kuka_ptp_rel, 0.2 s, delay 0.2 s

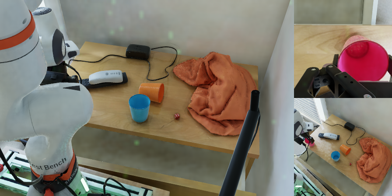R joints 31 -4 -4 -165 -1 163 23, 310 162 73, 1 0 -100, -7 100 0, 77. Camera -369 -380 876, 67 22 -71, 30 -95 0

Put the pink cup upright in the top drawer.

PTP_REL {A1 -0.16, A2 -2.09, A3 0.14, A4 -0.05, A5 -0.11, A6 -2.09, A7 0.07}
GRIP(60.3)
